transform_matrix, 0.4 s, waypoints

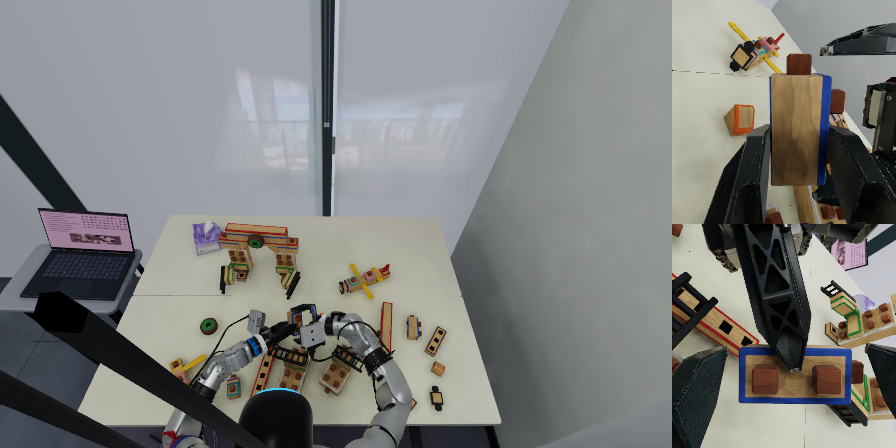R 351 10 148, 25 88 -40, 72 11 69, 81. L 357 25 134, 59 -79 -17, -53 -54 65, 32. Camera -62 -68 1000, 68 -4 -73, -3 -100 2
right matrix: -0.649 0.717 0.254 0.351 0.465 0.109 0.879 0.010 0.603 0.688 -0.404 0.148; gripper: 0.081
left matrix: 0.603 -0.533 0.593 0.357 0.294 -0.543 -0.787 0.025 0.742 0.649 -0.170 0.134; gripper: 0.032

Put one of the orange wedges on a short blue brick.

right matrix: -0.612 0.734 0.295 0.341 0.484 0.053 0.873 -0.040 0.626 0.677 -0.388 0.165; gripper: 0.082
left matrix: 0.688 -0.371 0.623 0.353 0.268 -0.668 -0.694 0.108 0.674 0.644 -0.360 0.106; gripper: 0.000
